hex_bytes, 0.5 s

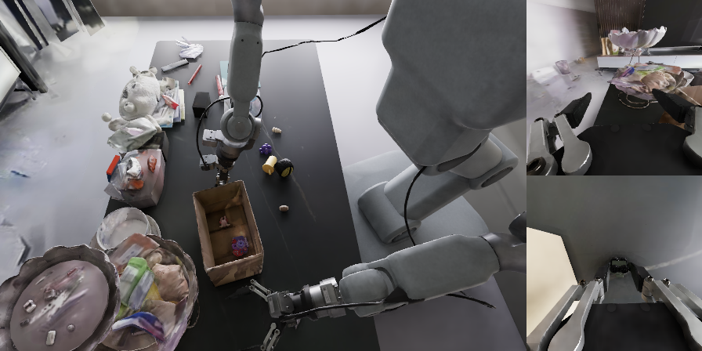R -148 875 553, -25 97 -1, -4 0 100, 38. L -71 714 96, -95 26 -20, -21 -3 98, 100. Camera 894, 0 83 56, 100 0 0

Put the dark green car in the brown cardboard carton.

81B7FB6657F98067FFFFF800800800800800800000
